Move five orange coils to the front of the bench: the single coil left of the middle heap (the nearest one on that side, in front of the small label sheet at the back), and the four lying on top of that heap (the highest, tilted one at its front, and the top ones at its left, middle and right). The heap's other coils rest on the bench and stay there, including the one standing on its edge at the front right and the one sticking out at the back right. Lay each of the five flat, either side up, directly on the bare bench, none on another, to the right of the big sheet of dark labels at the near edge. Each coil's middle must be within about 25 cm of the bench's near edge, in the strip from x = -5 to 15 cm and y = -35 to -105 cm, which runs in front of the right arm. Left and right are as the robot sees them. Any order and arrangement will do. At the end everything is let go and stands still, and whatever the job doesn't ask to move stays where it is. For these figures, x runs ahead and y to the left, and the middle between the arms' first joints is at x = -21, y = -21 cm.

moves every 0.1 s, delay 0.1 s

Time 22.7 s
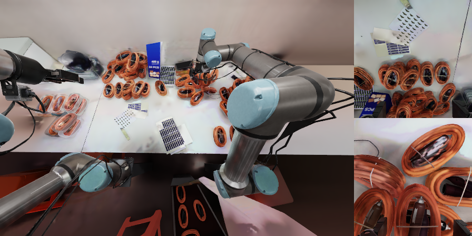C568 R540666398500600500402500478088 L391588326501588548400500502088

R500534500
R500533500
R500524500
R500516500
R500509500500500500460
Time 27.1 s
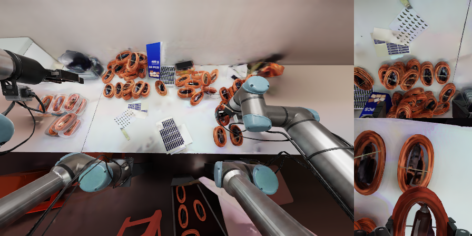C568 R579657303500600500400500492066 L391588326501588548400500502088

R598508439500505500490
R605508452500505500490
R610510462500505500490
R613511468499506500490
R601532474499505500490
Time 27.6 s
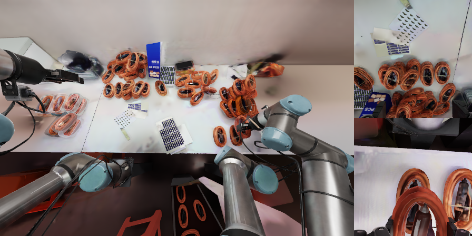C568 R607659291500600501400500497066 L391588326501588548400500502088

R588552478499504500490
R562565484
R539571489
R521562493
R510551496
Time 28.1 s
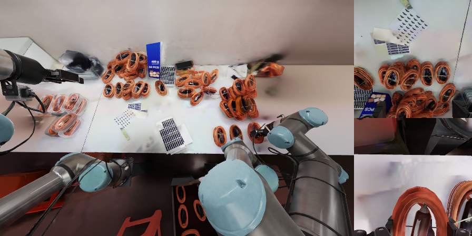C568 R629676286500600500400500501066 L391588326501588548400500502088

R504534497
R502521498
R501511499500500500522
R500506499500500500522
R500503499500500500522
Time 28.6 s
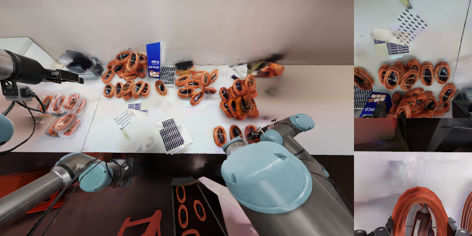C568 R630684285500600500400500501066 L391588326501588548400500502088

R500501499500500500522
R500501500500500501521
R500500500500500501505
hold
hold
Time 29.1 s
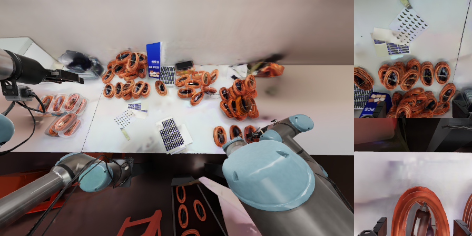C568 R629684285500600500400500501088 L391588326501588548400500502088

hold
hold
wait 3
R500491500
R500483500
R498458500
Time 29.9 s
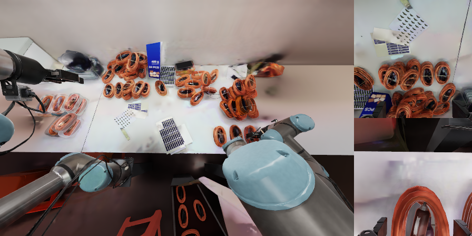C568 R630683285499600500400499501088 L391588326501588548400500502088

R495437501
R472429507
R449429513502500501500
R423447520503501502500 L505505504499499500500
R404465525504501503500 L510509509498498500500
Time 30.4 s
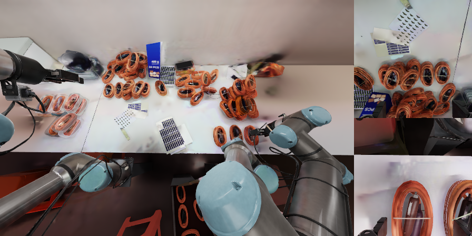C568 R620664289499600501400499501088 L392588326501588548400500501088

R395480534504502503500 L523523521495495499500
R391490541504502504500 L536536533492492498500
R395495554504502504500 L549549545489489497500
R400498565504502504500 L559558553487487497500
R413499580505502504500 L565564558486486497500
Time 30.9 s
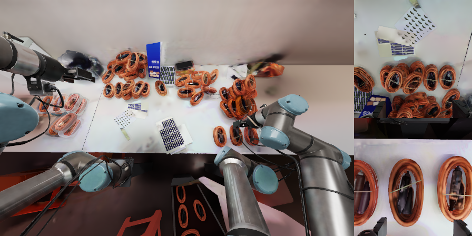C568 R589660303495600506400495503088 L402599336499592540400502493088

R424500592505502504500 L568567560485485497500
R441501603505502504500 L570568562485485497500
R455502611505501505500 L571569562485485497500
R471503617505501505500 L571570563485485496500
R482503620505501505500 L572570563484485496500
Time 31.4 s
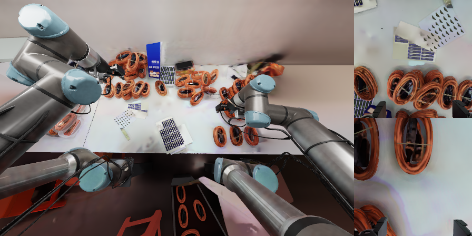C568 R573659329491599510400491504088 L421617353497596526402503478088

R490503622505502504500 L572570563484484496500
R495503623505502504500 L572571563484484496500
R498503623504502504500 L571572563484484497500
R499503623504502504500 L571573563485484497500
R495506622504502504500 L567577560487487497500
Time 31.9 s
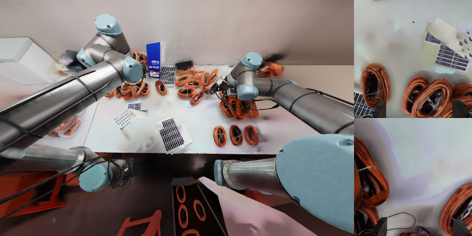C568 R571660366487598515401486505088 L442638372498599510407502462088

R490509622504502504500 L564582556489489498500
R481515614503501503500 L556585549492492498500
R473521607502501502500 L550586544495495499500
R472521585 L538573534497497499500
R474520566 L529560525
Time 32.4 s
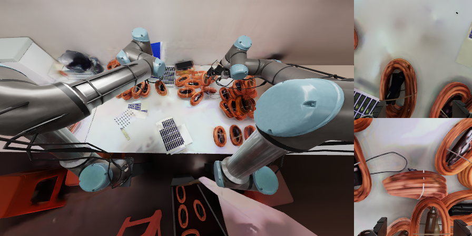C568 R567663401484597519402483506088 L459662388500600500411500454088

R481515542 L519540516
R488510525 L512525509
R493506513 L507513505
R497504506 L504507502
R498503502 L502503501
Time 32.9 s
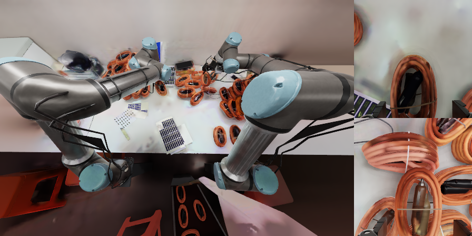C568 R562666411484597519402483506088 L463672392500600500412500453088

R499502501 L502502501
hold
hold
hold
hold
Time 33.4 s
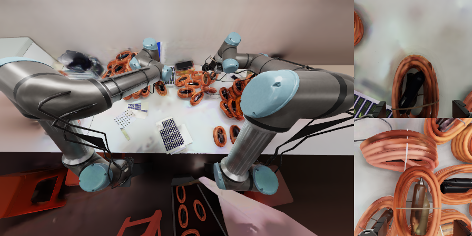C568 R562667411484597519402483506088 L464672392500600500412500453088

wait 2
R499507501 L499509501
R498513503 L500518503
R496523505 L500530503
R494532506 L499540503
R494533506 L499541502
R494533506 L498540501
R496524504 L498530500
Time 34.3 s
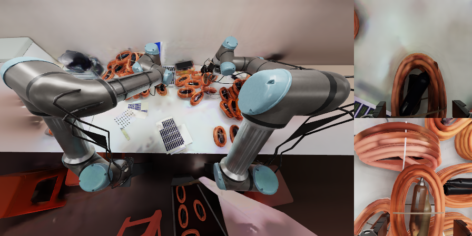C568 R560674413484597519402483506088 L464682393500600500412500453088

R497515503 L498520500
R499508501500501500460 L498511499500501500460
R500504500500501500460 L498505499500501500460
R500501500500500500460 L498501499500501500460
R500500500
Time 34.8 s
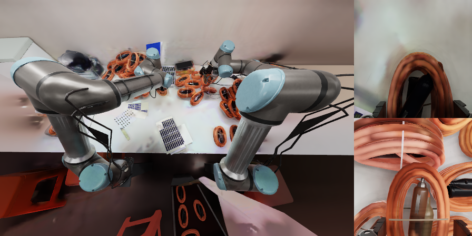C568 R560678414484597519402483507077 L464686393500600500411500454074

R500493500500500500460 L498493500500500500460
R499486500500500500460 L499486500500500500460
R499486500500500500460 L499486500500499500460
R499486501501500500460 L499487501
R500490501 L500490501
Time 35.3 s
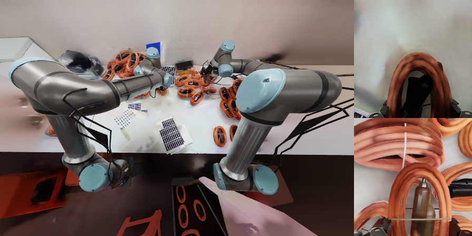C568 R560676413484597518402483507073 L464684393500600500411500454074

R500493501 L499494501
R500495501 L499496501
R500496501 L499497501
R500497501 L500498501
R500498501
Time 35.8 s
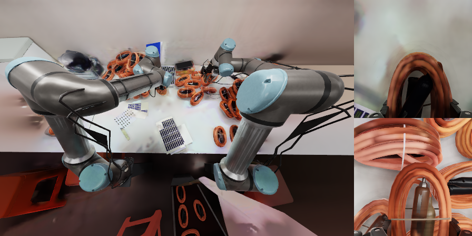C568 R560675413484597519402483507073 L464683393500600500412500453074

hold
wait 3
R500491500 L500492500
R500483500 L500484500
R501463488 L500463499
R502446477 L501443499
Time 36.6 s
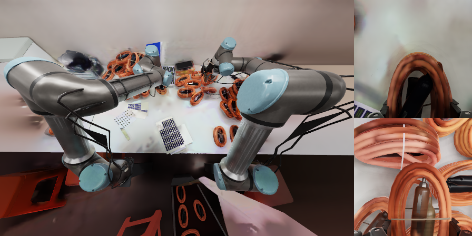C568 R560670413484597519402483507073 L464679393500600500412500453074

R505451449498499499490 L509434488500502500490
R508462424497499498490 L518430477
R510477403496499498490 L532445460500505500490
R511489390496499497490 L543461447500507500490
R512496383496499497490 L550478438500508501490
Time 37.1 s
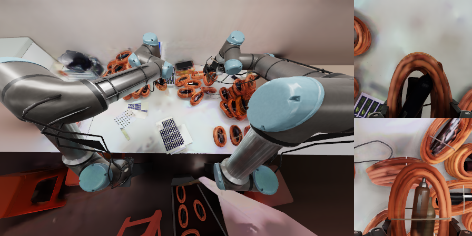C568 R561659395485597517401484506073 L469662387500600500411500455074

R512499380496498497490 L554490432500509501490
R512501378496498497490 L556497429500510501490
R512502378496498497490 L557500428500510500490
R513503377496498497490 L557501427500510500490
R513504378496499496490 L557502427500510500490
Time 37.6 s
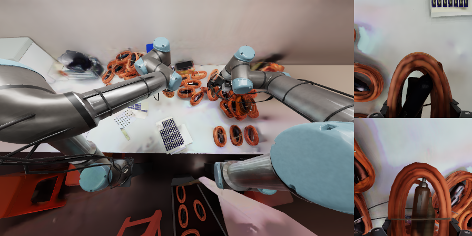C568 R565658359488598514401487505073 L486660367500600500407500464074

R519504378496499496490 L558502427500511500490
R524504380496499496490 L558502427500511500490
R537505385496499497490 L558502427500511500490
R548505390496498497490 L558502427500510500490
R565506402496498497490 L558502426500510500490
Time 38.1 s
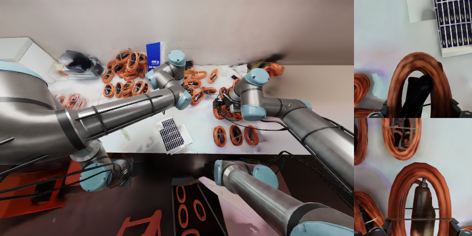C568 R575658321492599510400492504073 L505660344500600500403500476074

R577507412496498497490 L558502426500510500490
R591507428496498497490 L557502426500510500490
R600507441496499497490 L557502427500510500490
R607507455495499497490 L557502427500510500490
R612506465495499497490 L558502427500511500490
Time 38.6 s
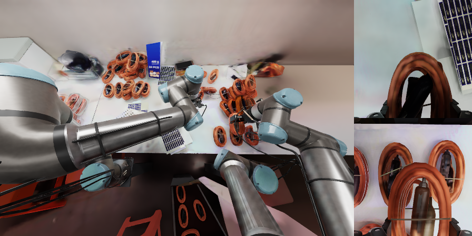C568 R599659302495600507400495503073 L521660324500600500401500485074

R615506473495498497490 L558502427500511500490
R617505477496498498490 L558503427500511500490
R619506480496498498490 L558508427500510501490
R619508481496498498490 L557513428500510501490
R605530484497499498490 L548532438500508501490
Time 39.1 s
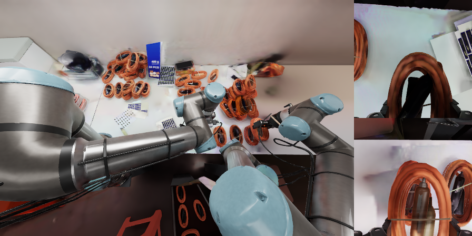C568 R634660295498600503400498501073 L538661303500600500400500495074

R591552486497499498490 L540549448500506500490
R563565489 L527561465500504500490
R539572492 L516568477
R520563494 L508561487
R509553496 L503552493
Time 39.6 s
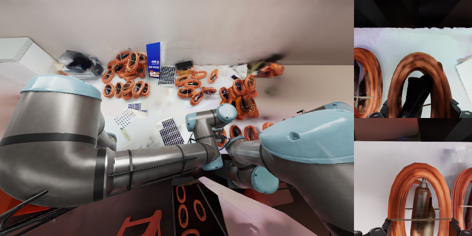C568 R657677293500600500400500500073 L548678291500600500400500501074

R503536497 L501536496
R500523498 L500523498
R499513498500500501515 L499513498500500501514
R499507499500500501515 L499507499500500501514
R499504499500500501515 L499504499500500500514
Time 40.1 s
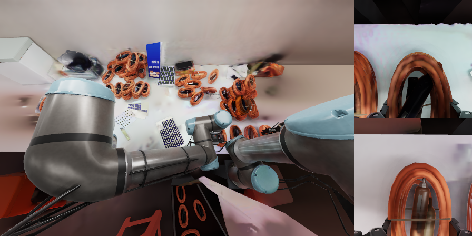C568 R657684292500600500400500500073 L549685290500600500400500501074

R498503499500500501515 L499501499500500500514
R498502499500500500515 L500500500500500500512
R499502499
hold
hold
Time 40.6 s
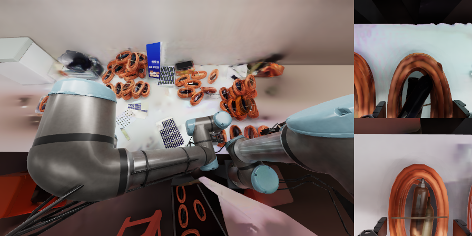C568 R657685292500600500400500500087 L548685290500600500400500501088

L500498500
hold
hold
hold
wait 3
R500492500 L500493500
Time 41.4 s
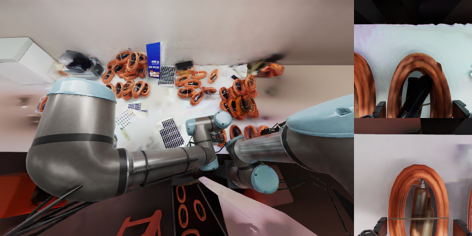C568 R657685292500600500400500500087 L548684290500600500400500501088

R500485500 L500487500
R500465500 L500467500
R500447500 L500448500
R500433500 L500433500
R499423500 L500423500
R499432500 L500432500
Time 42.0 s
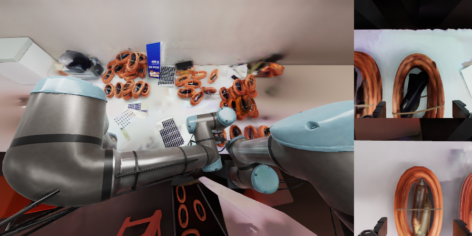C568 R657672292500600500400500500087 L549672290500600500400500501088

R498443500 L499444500
R498462500 L499463500
R499476500 L499478500
R499487500 L500488500
R500494500 L500495500
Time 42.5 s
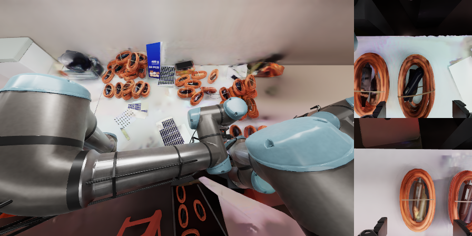C568 R657658292500600500400500500087 L549658290500600500400500501088

R500497500
hold
hold
L500502500
L500502500
